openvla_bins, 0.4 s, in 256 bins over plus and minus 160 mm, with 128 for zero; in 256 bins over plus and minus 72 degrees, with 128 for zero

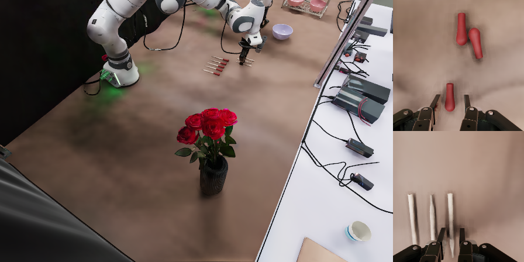R 284 -429 1319, -3 54 84, -44 74 -50, 21. L 430 -724 1521, -3 56 83, -69 -61 39, 36. Camera 869, 0 -56 -83

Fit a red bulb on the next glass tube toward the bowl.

128 128 128 128 128 128 61 128 128 128 128 128 128 104
